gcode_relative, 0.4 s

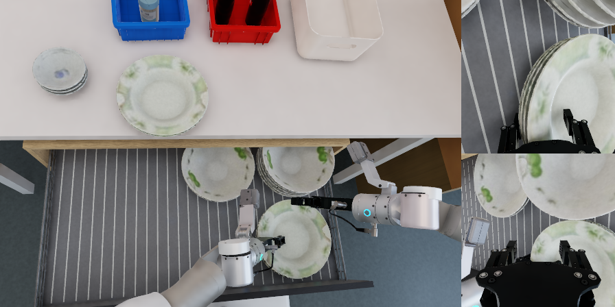R 285 -118 -18, 22 49 -84, 1 -87 -50, 55. L 212 -64 -163, 21 -51 -84, -5 -86 51, 56. Camera 150 195 728, 32 -18 -93, -5 -98 17

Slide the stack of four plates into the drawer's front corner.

T1 G91 G1 X34.8 Y15.7 Z32.0 A-0.3 B-0.2 C-0.2 S55.8
T2 G91 G1 X-1.2 Y-16.9 Z-0.5 A0.0 B0.0 C0.0 S55.1
